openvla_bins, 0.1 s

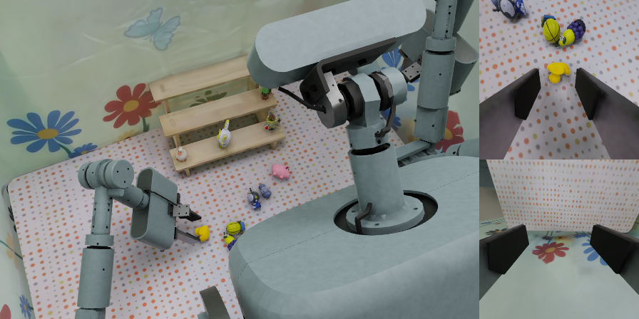R 387 -140 970, 3 54 84, -42 -75 50, 88. L -109 162 1028, 52 43 74, 1 86 -51, 49. Camera 1004, 0 -52 -85

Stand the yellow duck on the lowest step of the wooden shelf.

128 128 128 128 128 128 254 129 128 129 128 128 128 141
